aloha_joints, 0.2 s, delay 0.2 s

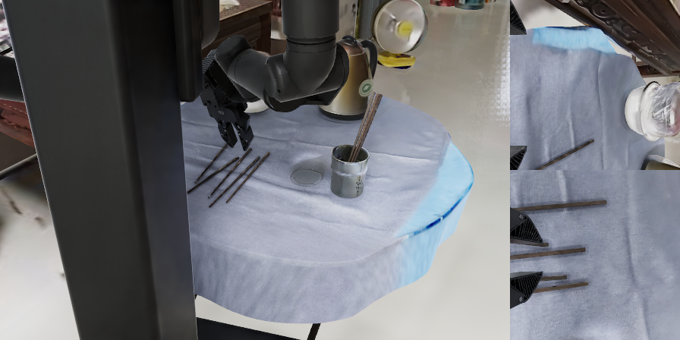R joints -4 -3 41 -86 -61 30 -67, 342 -5 61, 38 -9 -92, -20 -98 1, 32. L joints 49 15 -3 -116 6 9 1, 256 231 127, 80 -10 -60, -15 -99 -3, 108. Camera -816 -412 729, 81 26 -52, 31 -95 0
[0.850, 0.259, -0.048, -2.024, 0.112, 0.157, 0.026, 1.00, -0.075, -0.055, 0.721, -1.507, -1.069, 0.530, -1.174, 0.29]

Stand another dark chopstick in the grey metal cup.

[0.850, 0.259, -0.048, -2.024, 0.112, 0.157, 0.026, 1.00, -0.199, -0.056, 0.790, -1.356, -1.229, 0.496, -1.168, 0.30]
